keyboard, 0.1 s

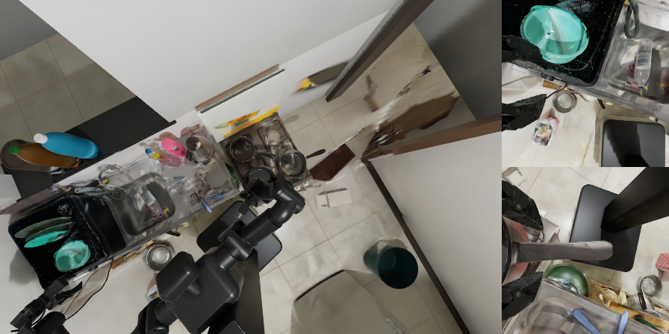R -22 1401 -82, -17 96 -23, -83 -1 56, 69. L -862 1135 -455, -2 99 11, 73 9 -68, 39. Camera 1480, 0 100 9, 100 0 0

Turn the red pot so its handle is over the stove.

R> x39
